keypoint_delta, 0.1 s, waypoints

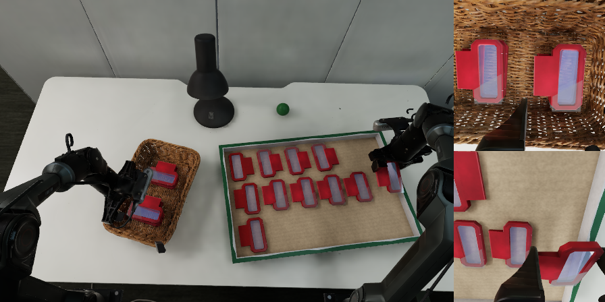R 471 791 368, -1 100 -8, 99 1 11, 70. L -243 796 260, 23 97 -6, -22 0 -97, 89. Camera 889, 1 89 46, 100 -1 0

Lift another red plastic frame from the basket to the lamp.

R500530500510500502490500498 L501525501497499494499501502
